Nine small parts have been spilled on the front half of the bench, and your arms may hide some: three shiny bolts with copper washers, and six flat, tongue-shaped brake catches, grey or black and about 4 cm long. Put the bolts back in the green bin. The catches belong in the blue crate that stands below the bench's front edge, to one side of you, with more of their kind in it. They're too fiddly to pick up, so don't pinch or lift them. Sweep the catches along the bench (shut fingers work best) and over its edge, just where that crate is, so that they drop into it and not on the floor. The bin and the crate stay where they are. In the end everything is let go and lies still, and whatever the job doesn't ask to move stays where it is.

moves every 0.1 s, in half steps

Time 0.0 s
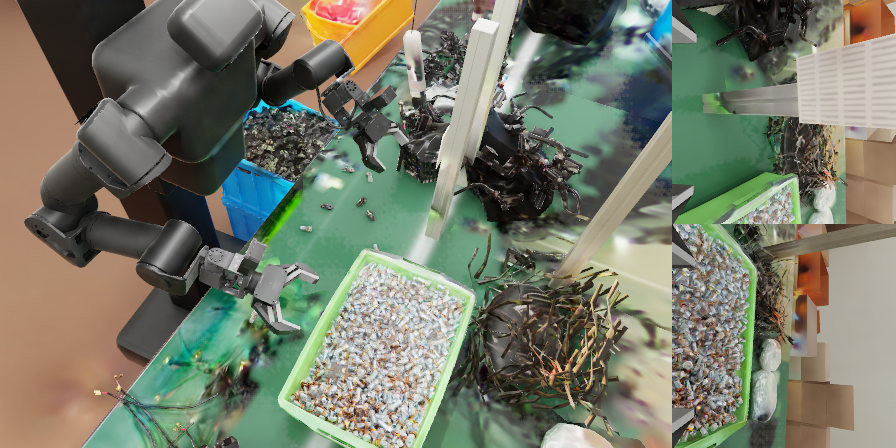C553 R492727369592529473471502404107e361709415 L539731469567559455444500417107e441722533

R499502501503500503500
R496504502506500503500
R494502503510500504500e486494468
R490506504514502508500e485492458
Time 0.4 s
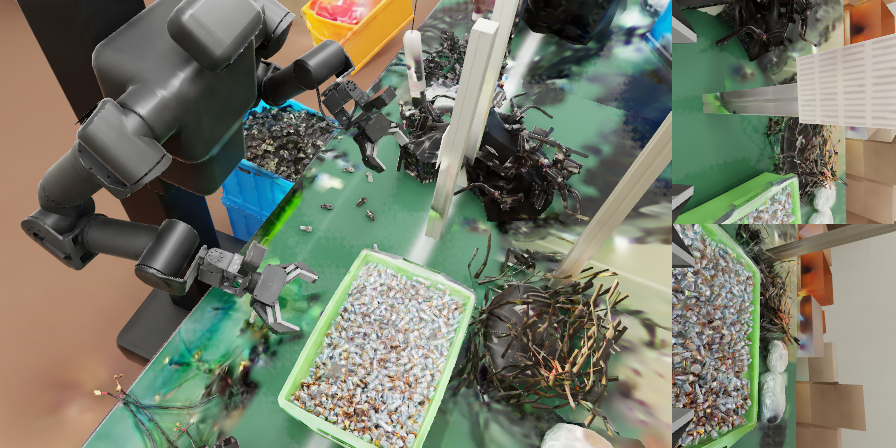C553 R491729369591533474471507405107e360708413 L539731469567559455444500417107e441722533

R487508507516500512490
R485510507520502514490
R483508506524504515486e507506481
R482508508527504515491e512512476
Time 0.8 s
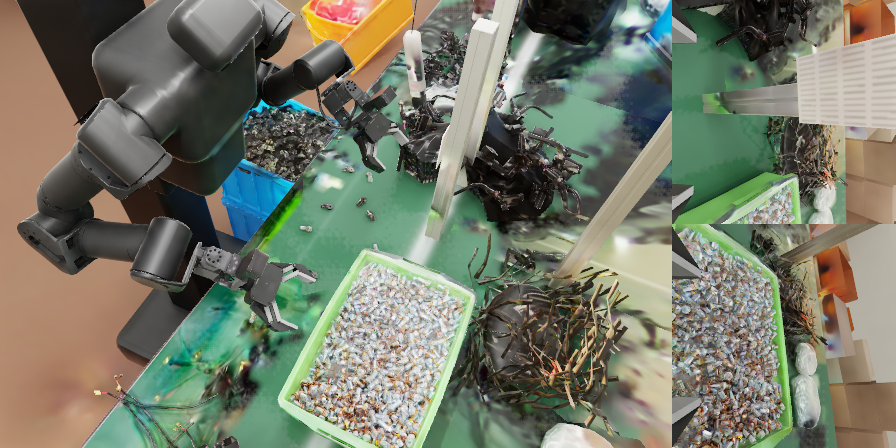C553 R487732373586548481468521408093e361709410 L539731469567559455444500417107e441722533

R480510506526504519489
R480510503526508519492
R484506502526508516488e552536500
R484508502527510518492e562538493
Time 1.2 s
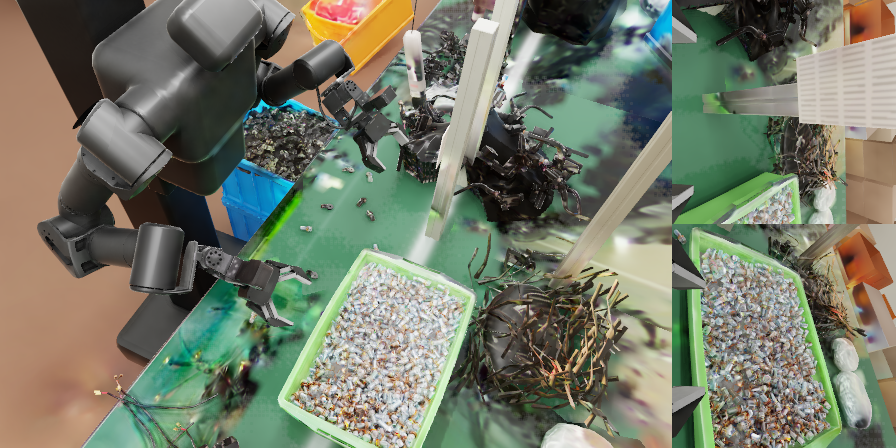C553 R482736376577563490460535415080e370715410 L539731469567559455444500417107e441722533

R480514498525510521488
R484510499526510519492
R487510499526512519488
R484516502527512521492e481494433
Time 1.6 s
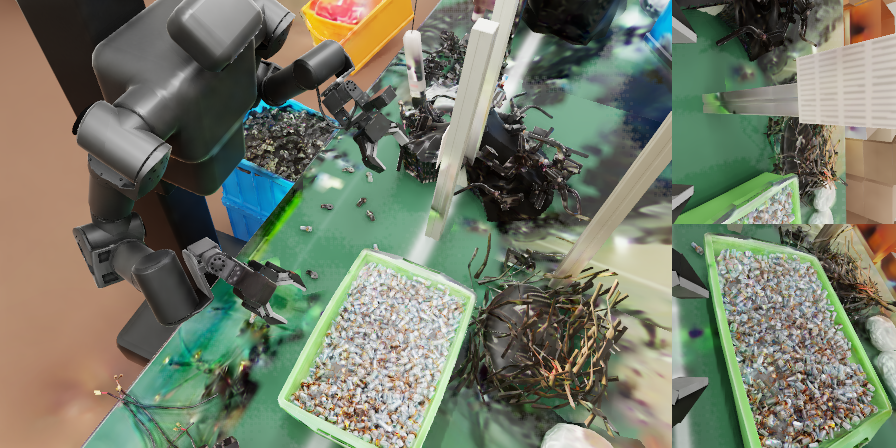C553 R479738377567574496450542424069e383722410 L539731469567559455444500417107e441722533

R480522509530510523488e444474414
R471530516526508528491
R474526516525510526488
R476522519526510525492e466470437
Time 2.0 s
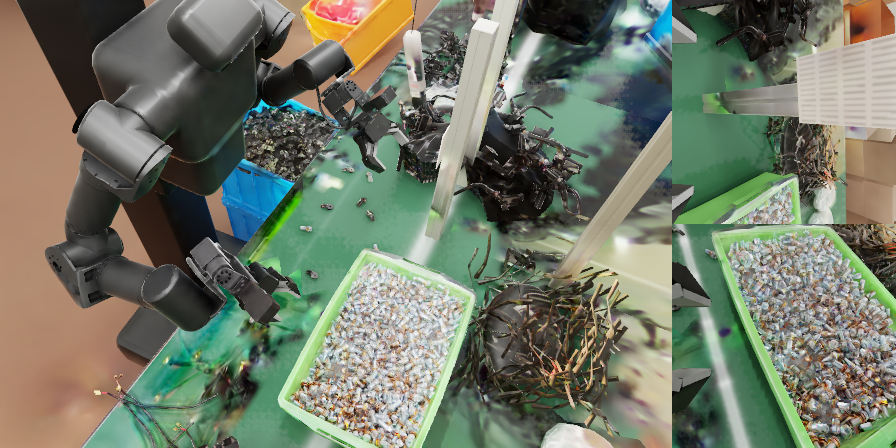C553 R474742379554584507436546438055e375718396 L539731469567559455444500417107e441722533

R475526518523512525490e463468440
R468530519518512528494
R469532521516516526493
R472532520513520524500e479484491
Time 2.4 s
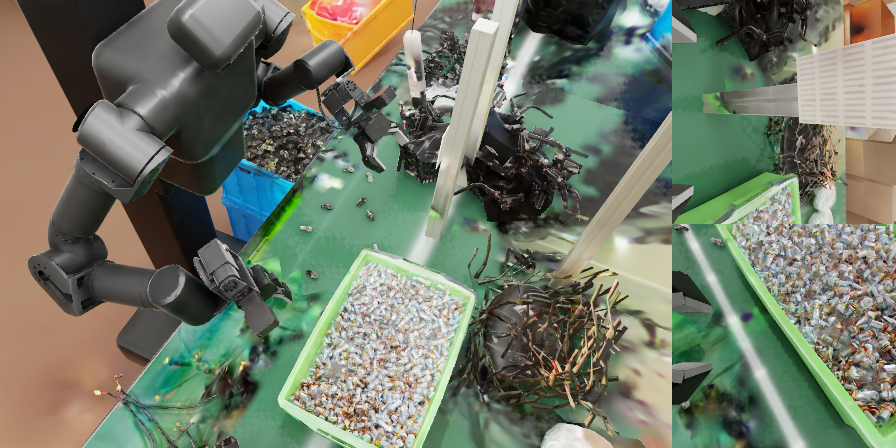C553 R469748382538591514420540455044e370714390 L539731469567559455444500417107e441722533

R468536522510524524500e472480495
R464538524505524524500
R464540526503526523500
R465540528503528520500e478490526
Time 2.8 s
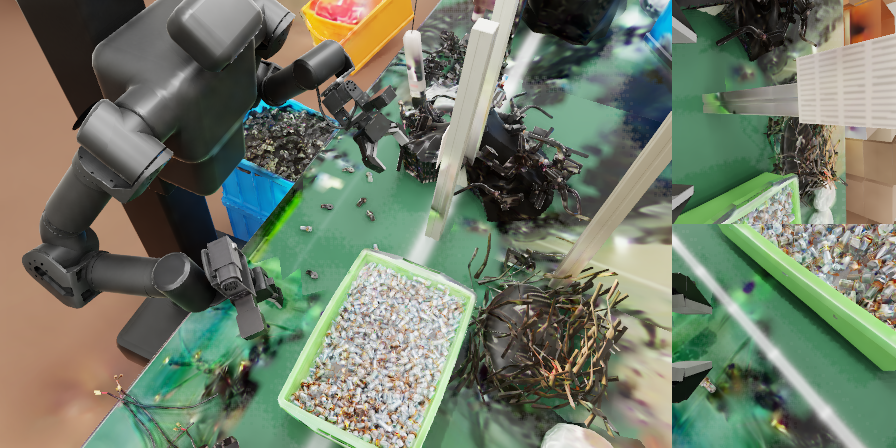C553 R463755385526596512409529470042e367712393 L539731469567559455444500417107e441722533

R464542526500530520500e475484512
R462542528499528521500
R464540529500528520500
R470536526499526518500e488488480
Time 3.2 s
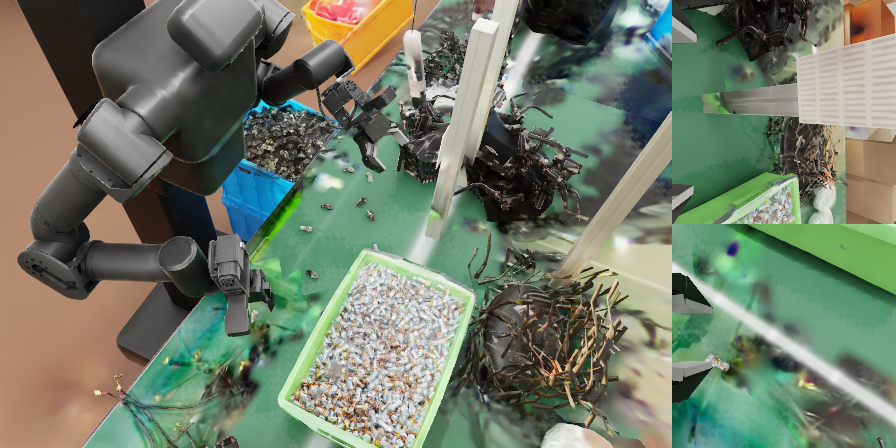C553 R456764388515599506401515492042e363710396 L539731469567559455444500417107e441722533

R478524520499514513500e494488472
R483520517497510509500
R483520512497514509500
R482520513499512510500e506492459
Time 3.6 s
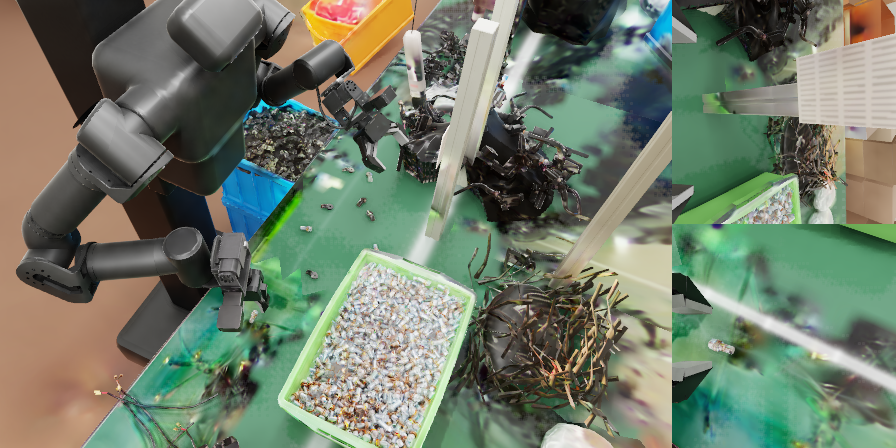C553 R452768391507600503400507504042e362708391 L539731469567559455444500417107e441722533

R490512507497506506500
R494510506499504504500
R493510507499508504500
R493510504499508504500
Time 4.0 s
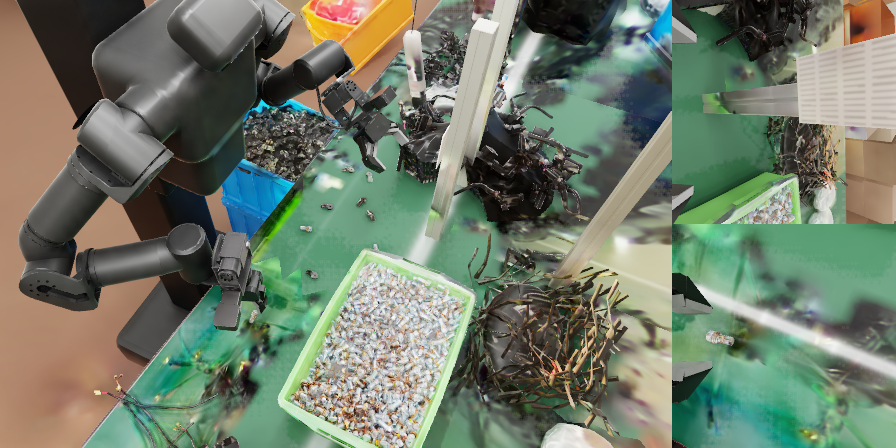C553 R449771393503600501401503511042e364707383 L539731469567559455444500417107e441722533

R494508506499506504500
R493508504499504504500e517496461
R494508506497504503500
R497506503
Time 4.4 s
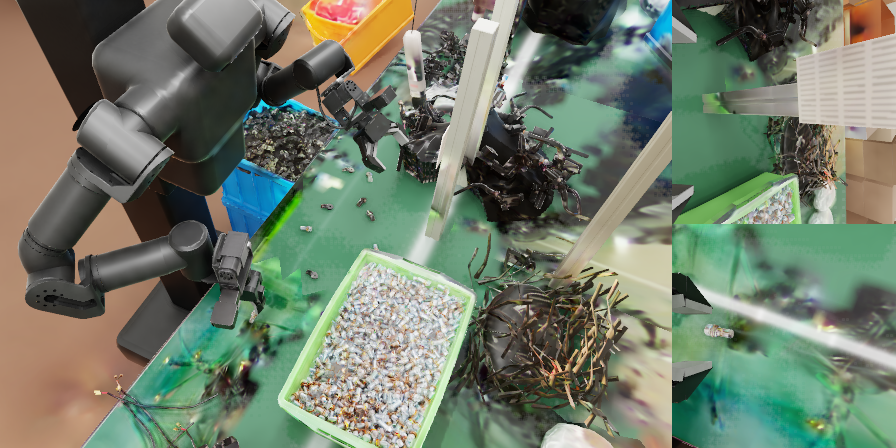C553 R448773393501600500401501515042e366707378 L539731469567559455444500417107e441722533

Re507500487
Re505498489
hold
hold
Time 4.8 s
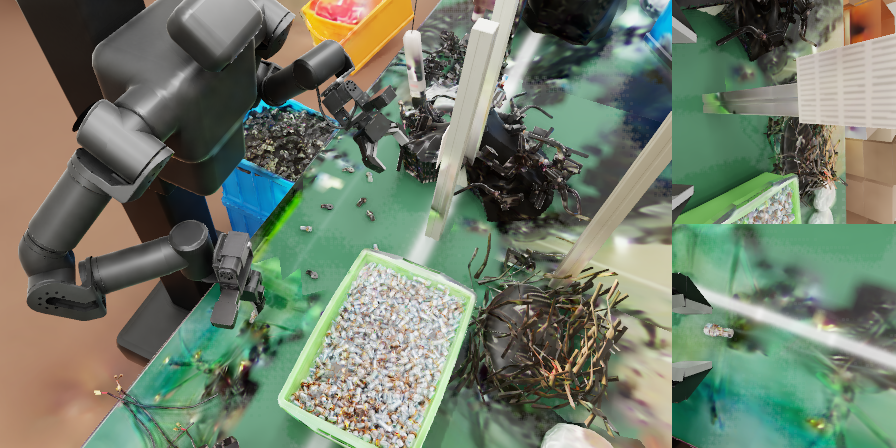C553 R448773393500600500401500515042e367706377 L539731469567559455444500417107e441722533

hold
R503502500500502500500
R503506500500506500500
R504508501500510500500
R504510501500512500500
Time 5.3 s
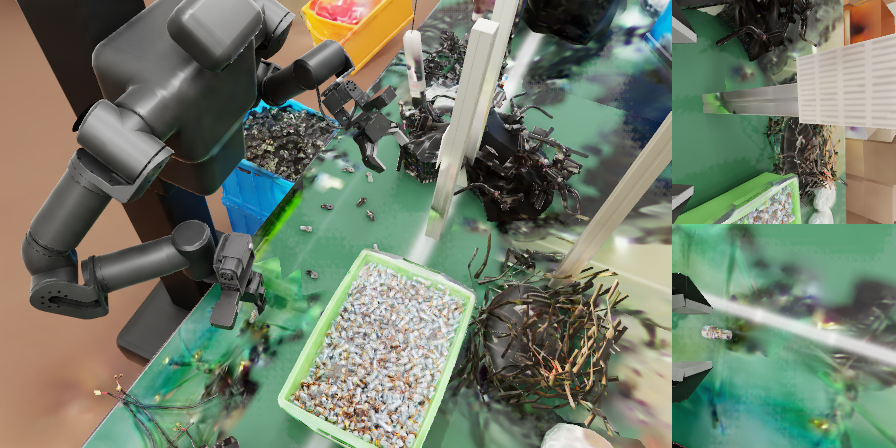C553 R449774393501600500402501520042e367708378 L539731469567559455444500417107e441722533

R504510501501512501500e514508497
R504510501501510501500e515506493
R506508500500510500495
R506510500500512500495
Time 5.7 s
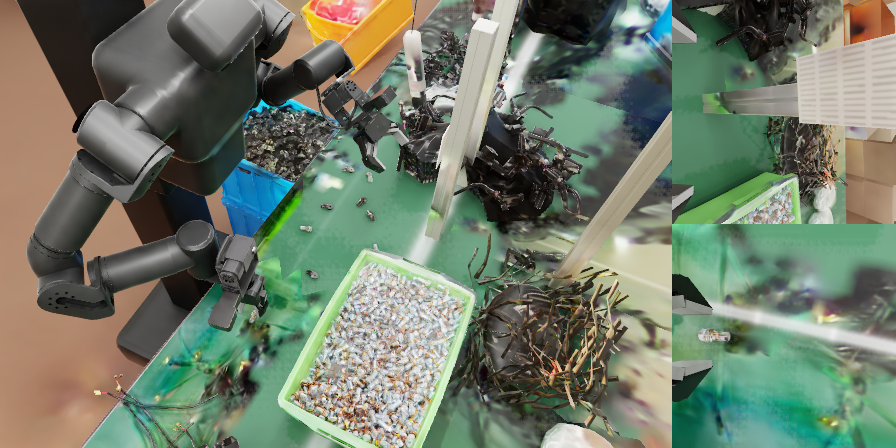C553 R449776393500600500404500528040e369709379 L539731469567559455444500417107e441722533

R504512501500510500500
R504512501500508500500
R503512500e510502490
R501514499e511500483
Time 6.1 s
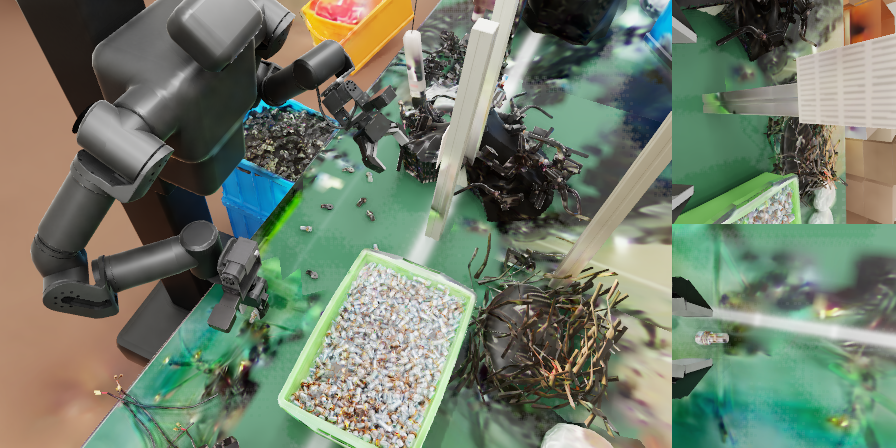C553 R450778393500600501405500533038e370711380 L539731469567559455444500417107e441722533

R500512497
R499512501
R500512500
R499510501e510500487
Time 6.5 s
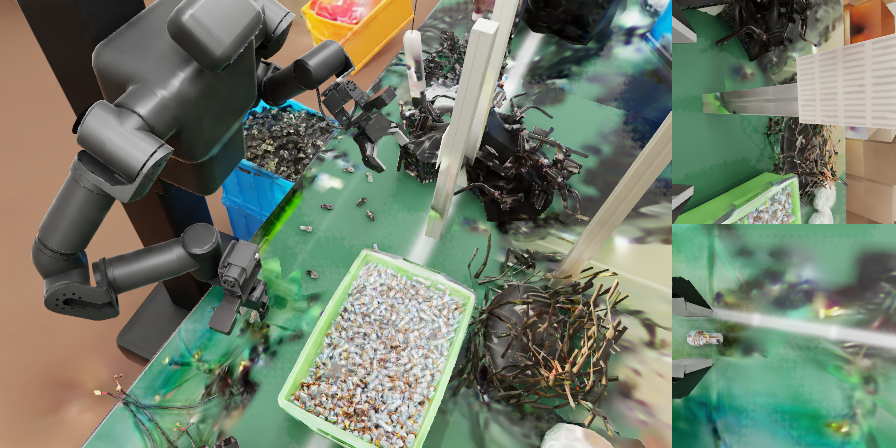C553 R450781393500600501405500533038e371710379 L539731469567559455444500417107e441722533

R501508501e511498483
R501506499
R500506500
R499506499
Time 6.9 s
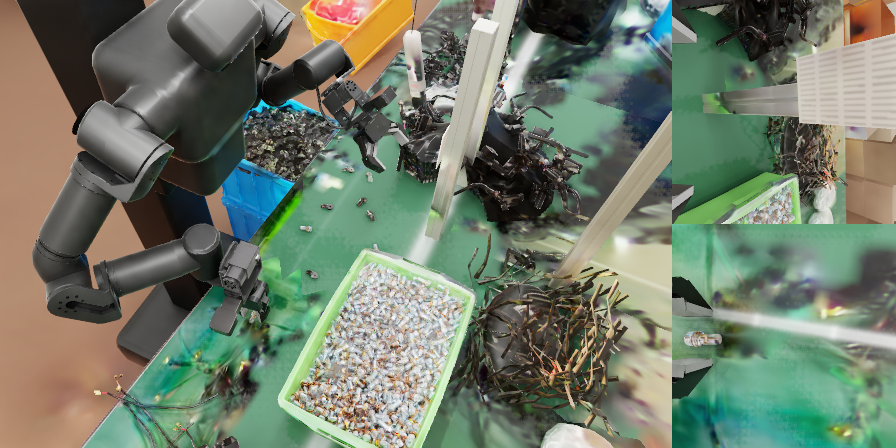C553 R450782393500600500405500532038e373710376 L539731469567559455444500417107e441722533

R500506500
R500506500e511498483
R500506500e512496478
R500506497
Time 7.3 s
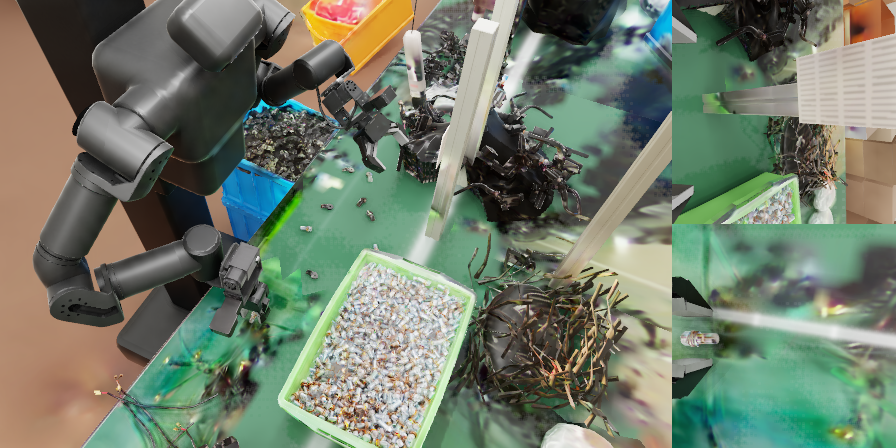C553 R450783393500600501405500532038e374710374 L539731469567559455444500417107e441722533

R500508500
R500508500
R499506501
R500506503e512498484
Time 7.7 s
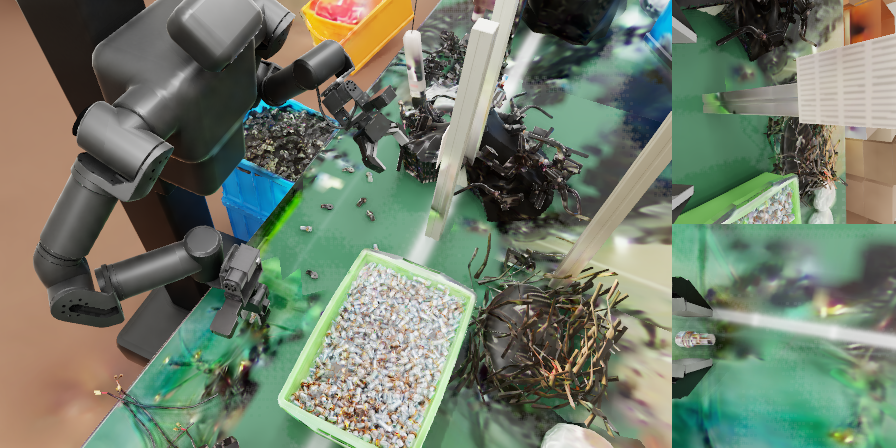C553 R450784393500600500405500532038e374710374 L539731469567559455444500417107e441722533

R500506503e514498480
R501506499
R500500500
R500500500
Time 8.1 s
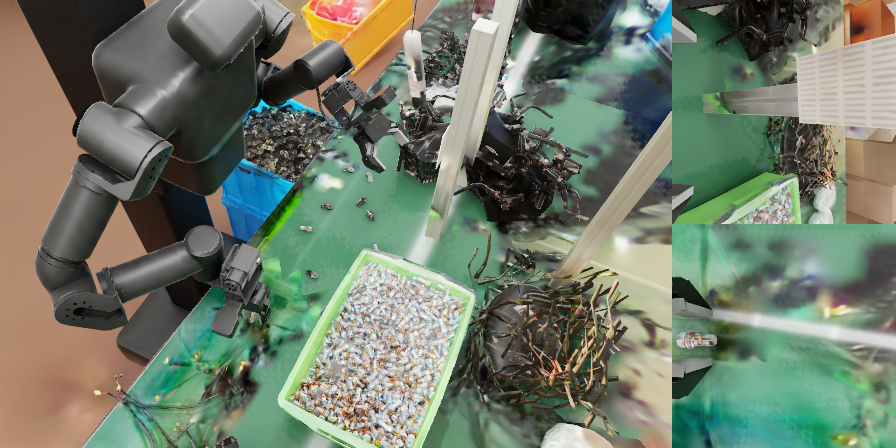C553 R450785394501600500405500532038e376710372 L539731469567559455444500417107e441722533

hold
hold
R500498500
R500494500
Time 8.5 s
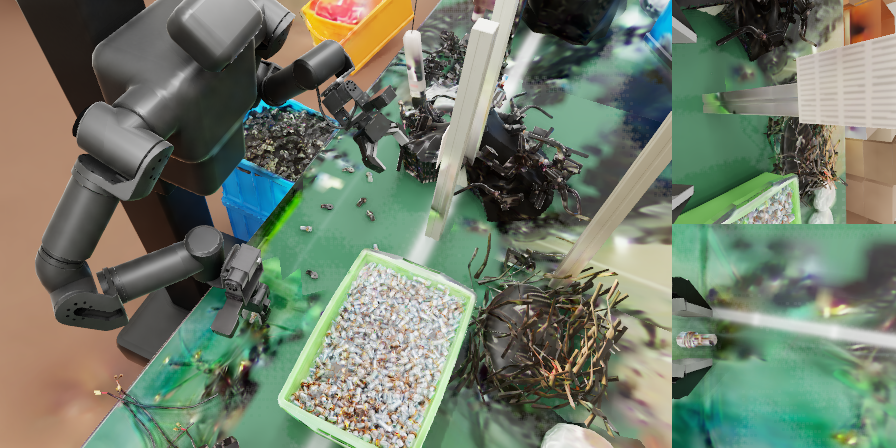C553 R450784394500600500405500532038e376710372 L539731469567559455444500417107e441722533

R500494500500500500463
R500496500501500499463
R500498500500500500475
R499500499500500500486
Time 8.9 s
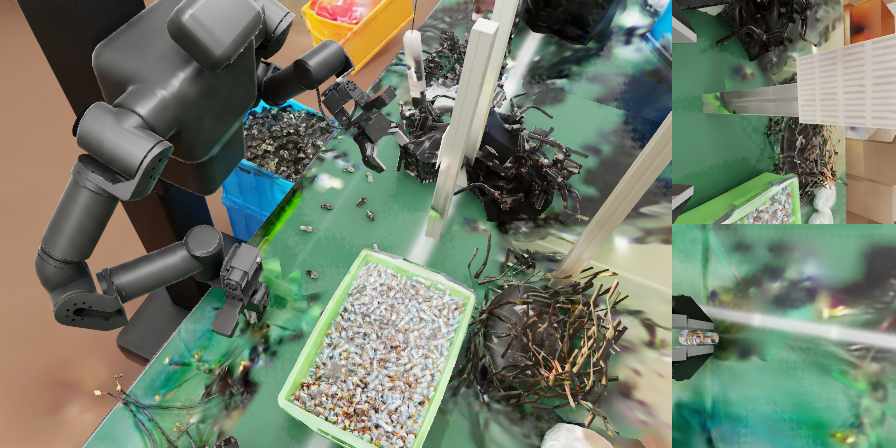C553 R450784393500600501405500532015e376709371 L539731469567559455444500417107e441722533

R500500500500500500486
R500500500500500500486
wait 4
R506482497
R513464493499498499490
R540438478496492493490
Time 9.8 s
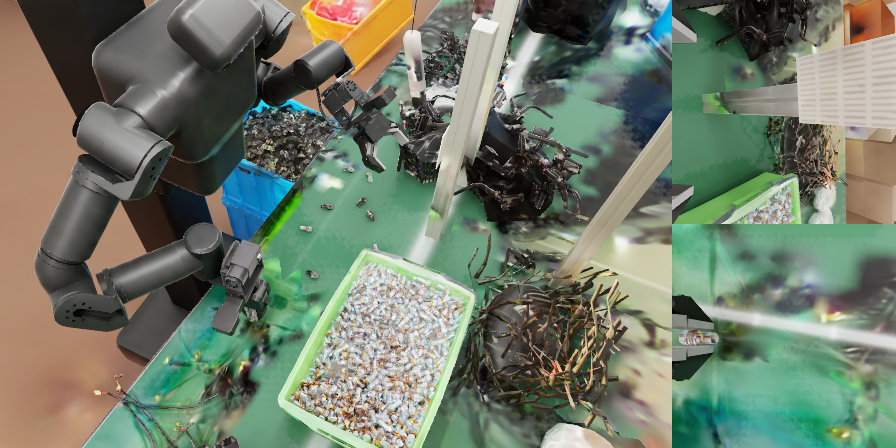C553 R451781393500600500405500532015e376709371 L539731469567559455444500417107e441722533

R559424470496488490490
R580418460494484486490e573468412
R585422457494482486490
R591418451490480485490
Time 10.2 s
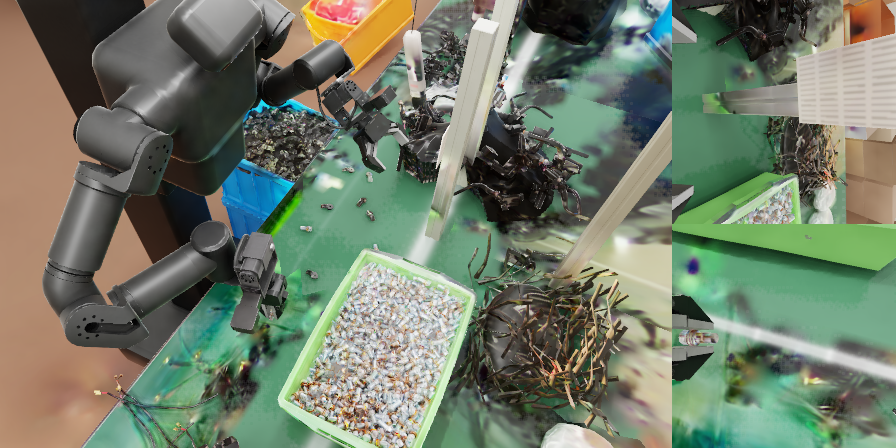C553 R464766386507600498403507522015e387704357 L539731469567559455444500417107e441722533

R588420454490482488490e579446426
R587428453490482488490e568452443
R588434454490482488490
R578460458493486490490
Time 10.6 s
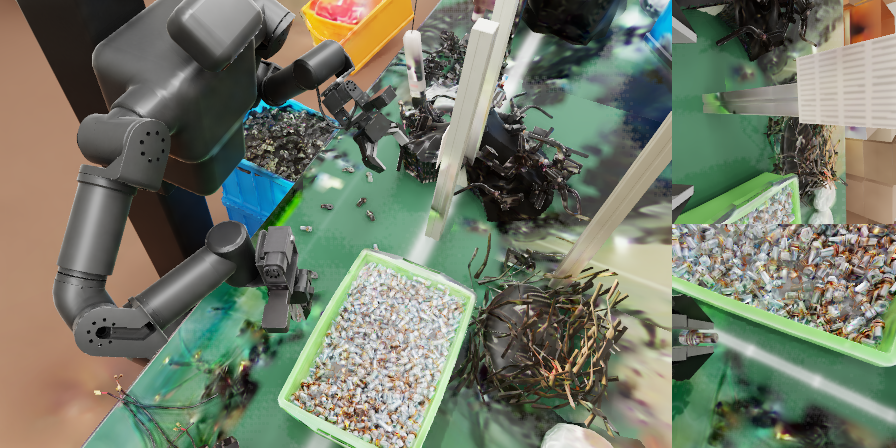C553 R482751377515599493401516506015e401695346 L539731469567559455444500417107e441722533

R573482459493490490490
R570496462494490492490e536482485
R568498463494490492490e539480485
R564504462493490493490
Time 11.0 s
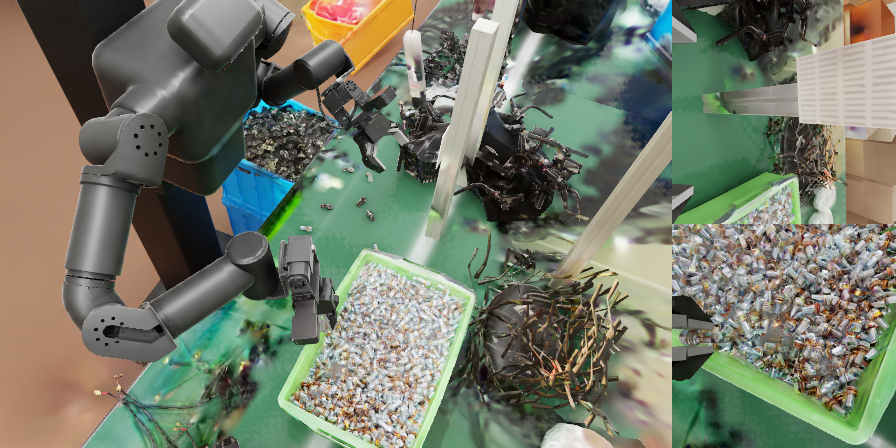C553 R496751370522597491402522497015e407693343 L539731469567559455444500417107e441722533

R556510468493490496490
R535508481497494497490
R527514487497496497490
R522520488497496497490e518492495
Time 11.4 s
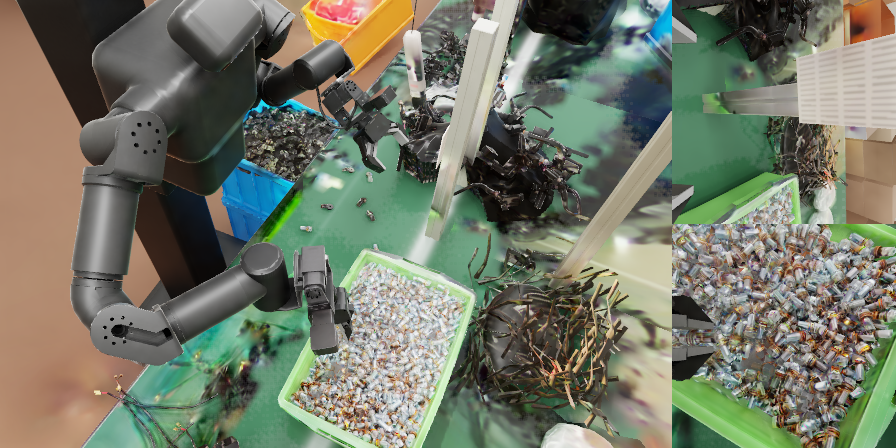C553 R503754366524596489403524492015e411693343 L539731469567559455444500417107e441722533

R521520490497496497490e517490494
R517514488
R514512491499498499490
R513510495499496499490
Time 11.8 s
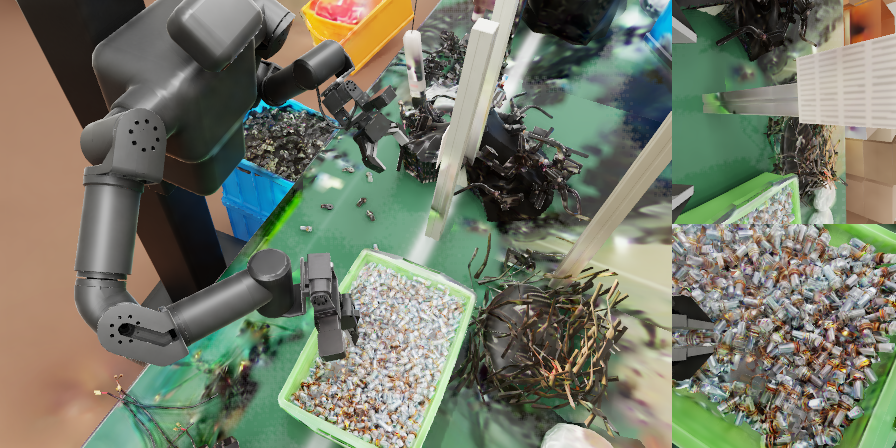C553 R506757364526596488404525489015e413692343 L539731469567559455444500417107e441722533

R511510494
R513510495499498499490
R511510497
R508508497499498499490e510490496
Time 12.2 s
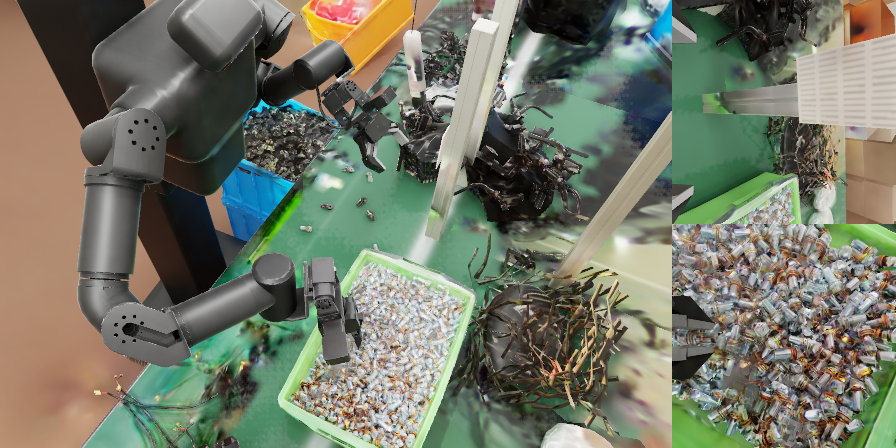C553 R508759364527596488404525488015e414692343 L539731469567559455444500417107e441722533

R506502497499498499515e507488493
R503498494499500499515
R503498497500500500513
hold
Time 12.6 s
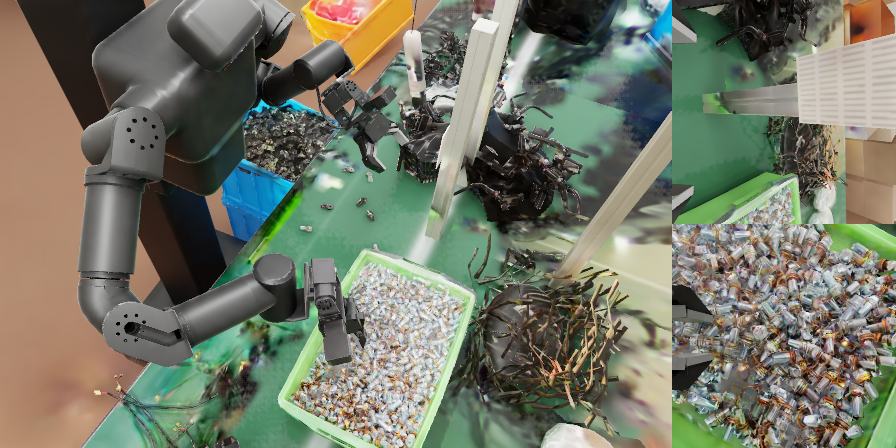C553 R509759364527595488404526487028e415691342 L539731469567559455444500417107e441722533

hold
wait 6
R490490502497494500500
R480480503496486499500
R468462502491476497500
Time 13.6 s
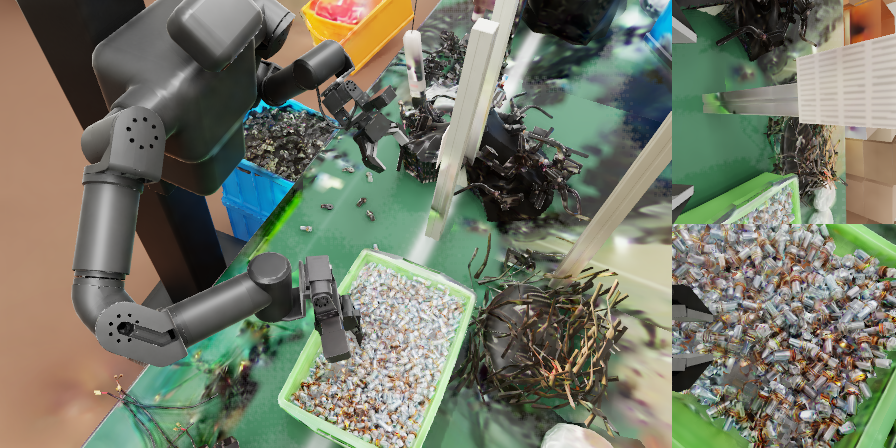C553 R507757364528595488405525482029e413689341 L539731469567559455444500417107e441722533

R458452504487468499500
R448460506486466498500
R442472506486466498500
R432488507486466500500
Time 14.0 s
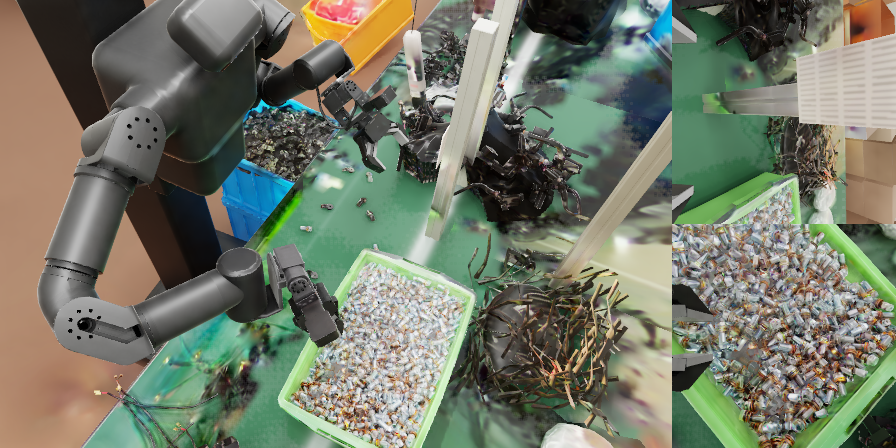C553 R497749365532594486412524458029e404679336 L539731469567559455444500417107e441722533

R428496509487466502500
R425500509486466503500
R425500509484466502500
R428508512484466502500
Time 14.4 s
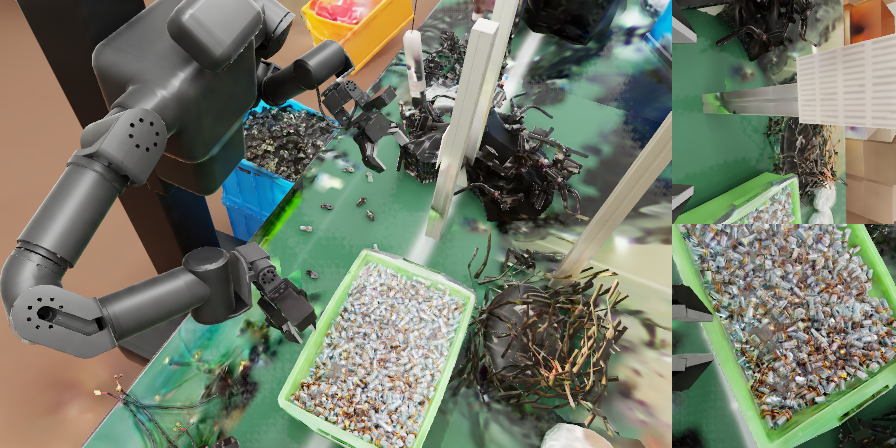C553 R483748366536592484426518435029e393669335 L539731469567559455444500417107e441722533

R432514510486470503500
R454512508494482503500
R463512507494486503500
R468512505492484500500
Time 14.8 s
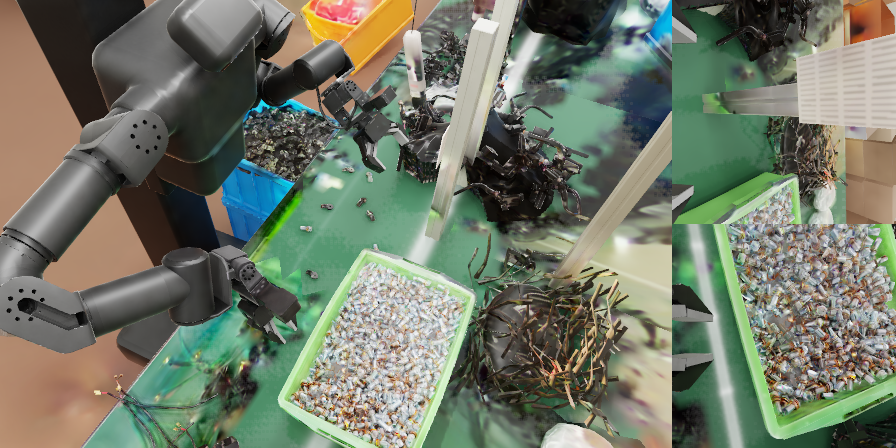C553 R473750367538591482438511422029e387662335 L539731469567559455444500417107e441722533

R465514508493484502500
R469512506496488502500
R478510506497490503500
R480508506497492503500
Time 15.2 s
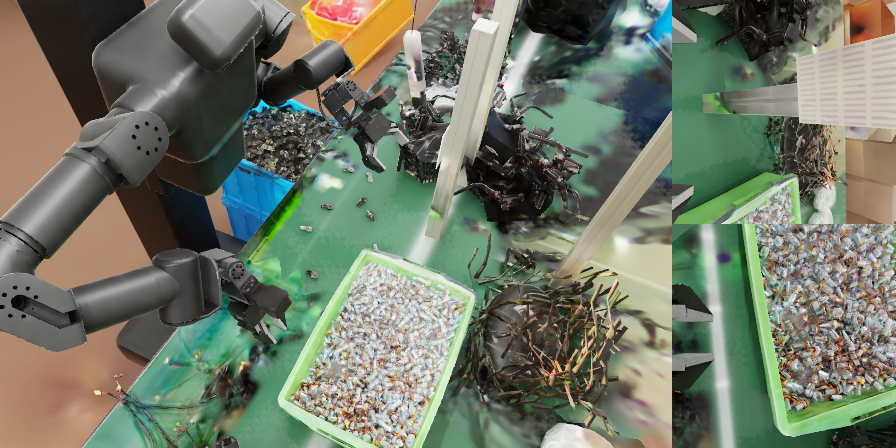C553 R468753368539590482445507417029e384660335 L539731469567559455444500417107e441722533

R485506505497492500500
R482506505497492500500
R482506505497492500500
R485506505499494501500
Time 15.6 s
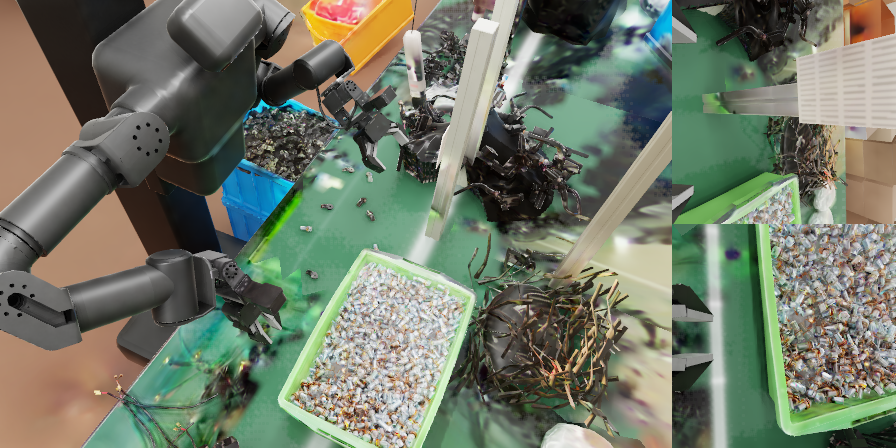C553 R465753368540590482449505414029e383659336 L539731469567559455444500417107e441722533

R489504503
R496502504
R499500504
R499500504
R499500504
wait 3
L496502499501502501500
